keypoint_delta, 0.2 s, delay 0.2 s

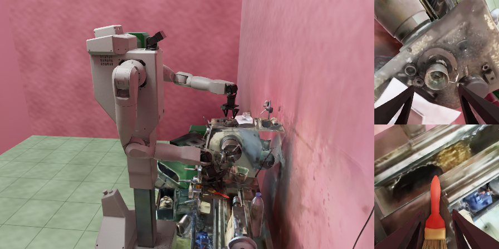R 198 969 1497, 41 85 -32, -61 0 -80, 45. L 323 670 2015, -1 100 0, -73 -1 68, 67. Base. Head 5 60. Camera 1024, 0 34 94, 100 0 0

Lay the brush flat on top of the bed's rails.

R506508495504499502498499495 L500500500497500503503500497 B500500500 E500500
